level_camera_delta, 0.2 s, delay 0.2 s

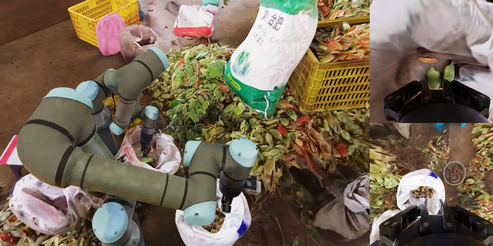R 149 836 325, -4 99 -10, -22 -10 -97, 35. L -241 1238 803, -21 93 -28, 42 -17 -89, 35. Camera 1368, 1 76 65, 100 -1 0

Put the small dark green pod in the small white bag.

R500500500500500500499 L500498500500500500508
